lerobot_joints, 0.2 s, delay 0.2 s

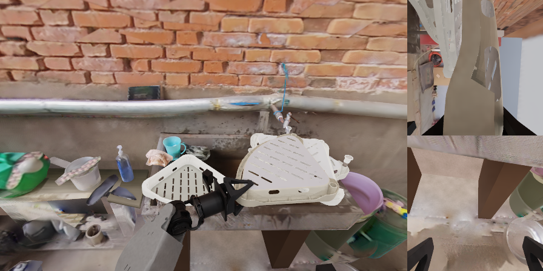R joints 36 -9 -5 120 -1 -31 1, 387 -299 21, 80 -5 -59, 4 -99 14, 89. L joints 9 21 -27 -111 129 34 -19, 514 -79 309, 34 -94 8, 1 9 100, 41. Torso joints -310. Base. Camera 152 58 757, 81 -2 -59, -2 -100 1
{"right_j1.pos": 36.0, "right_j2.pos": -9.0, "right_j3.pos": -5.3, "right_j4.pos": 120.2, "right_j5.pos": -1.3, "right_j6.pos": -31.2, "right_j7.pos": 1.5, "right_grip.pos": 99, "left_j1.pos": 9.0, "left_j2.pos": 20.8, "left_j3.pos": -27.3, "left_j4.pos": -111.0, "left_j5.pos": 128.8, "left_j6.pos": 33.8, "left_j7.pos": -18.5, "left_grip.pos": 46, "t1.pos": -310.0, "forward.pos": 0.0, "left.pos": 0.0, "turn_left.pos": 0.0}

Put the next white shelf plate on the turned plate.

{"right_j1.pos": 36.0, "right_j2.pos": -9.0, "right_j3.pos": -5.3, "right_j4.pos": 120.2, "right_j5.pos": -1.3, "right_j6.pos": -31.2, "right_j7.pos": 1.5, "right_grip.pos": 99, "left_j1.pos": 16.8, "left_j2.pos": 18.5, "left_j3.pos": -30.2, "left_j4.pos": -101.4, "left_j5.pos": 131.8, "left_j6.pos": 42.1, "left_j7.pos": -17.9, "left_grip.pos": 0, "t1.pos": -310.0, "forward.pos": -0.2, "left.pos": -0.2, "turn_left.pos": 0.0}
